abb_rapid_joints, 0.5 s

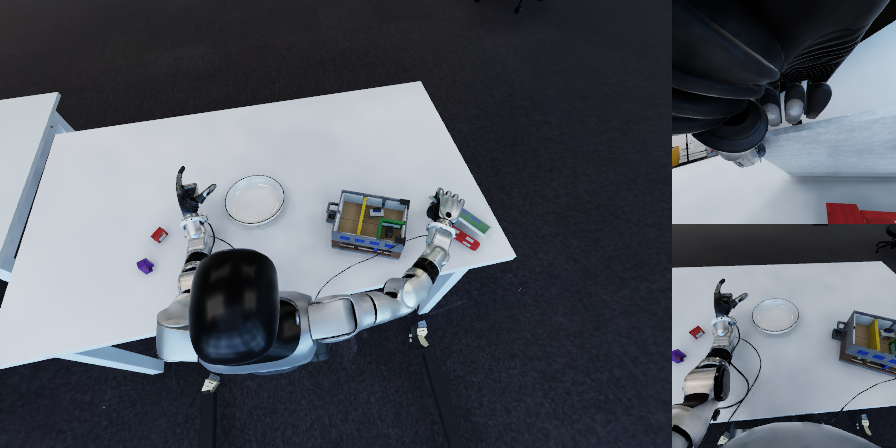R joints -15 -61 -8 57 -33 -21 -12, 330 -471 77, 66 -3 -75, -63 53 -57, 9, tips -9 -86 129, -10 -107 128, 0 -81 80, 14 -82 76, 29 -85 72. L joints -39 9 14 67 -1 -34 9, 466 183 118, 73 -65 24, 65 76 9, 88, tips -18 37 135, -21 148 127, 0 80 79, 14 84 74, 31 84 74. Camera -142 -125 831, 50 -6 -87, -14 -99 0
T_ROB_R: MoveAbsJ [-14.8,-60.8,-8.5,57.1,-32.7,-20.7,-12.1], vmax, fine, tool0;
T_ROB_R: g_MoveTo 8.8;
T_ROB_R: Set_thumb [-9.0,-86.1,129.4];
T_ROB_R: Set_index [-10.1,-107.1,128.3];
T_ROB_R: Set_middle [-0.1,-80.7,80.1];
T_ROB_R: Set_ring [14.2,-82.4,76.0];
T_ROB_R: Set_little [29.1,-84.6,72.3];
T_ROB_L: MoveAbsJ [-39.2,9.4,14.0,67.0,-1.3,-33.7,8.9], vmax, fine, tool0;
T_ROB_L: g_MoveTo 88.0;
T_ROB_L: Set_thumb [-17.6,36.5,134.9];
T_ROB_L: Set_index [-20.9,148.1,126.7];
T_ROB_L: Set_middle [-0.5,80.2,79.5];
T_ROB_L: Set_ring [14.3,83.6,74.1];
T_ROB_L: Set_little [30.7,84.0,74.4];

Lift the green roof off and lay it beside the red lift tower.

T_ROB_R: MoveAbsJ [-5.2,-56.5,-10.9,46.9,-30.9,-15.9,-15.2], vmax, fine, tool0;
T_ROB_R: g_MoveTo 12.2;
T_ROB_R: Set_index [-10.0,-106.4,128.0];
T_ROB_R: Set_middle [-0.1,-80.6,80.1];
